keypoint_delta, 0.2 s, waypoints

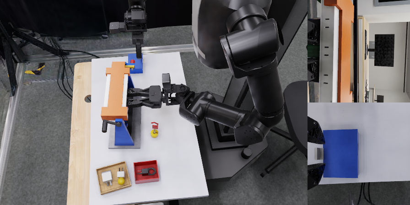R -79 1105 990, 0 100 0, -4 0 100, 34. L -134 976 638, -100 8 1, 1 -1 100, 22. Camera 1192, 0 85 53, 100 0 0

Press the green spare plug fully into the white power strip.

R500500500500500495500500504 L503508499501507486501506512
